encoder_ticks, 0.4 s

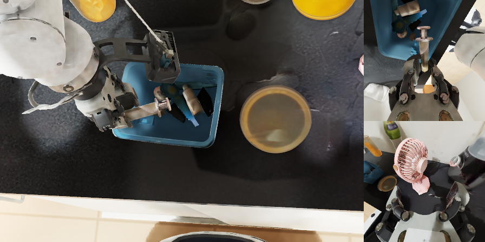R joints -111 -62 147 -118 -17 -43 54, 349 -450 165, 89 36 -28, 37 -93 -4, 120. L joints -29 -68 26 -102 -24 -4 -66, 331 40 101, -12 -8 -99, -95 -29 14, 17. Camera 150 -209 699, 27 24 -93, 7 -97 -23
784,1343,3719,708,1854,1555,2668,120,1713,1273,2341,889,1778,1998,1299,17

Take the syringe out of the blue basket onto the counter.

784,1343,3719,708,1854,1555,2668,120,1692,1403,2349,731,1731,2346,1337,10
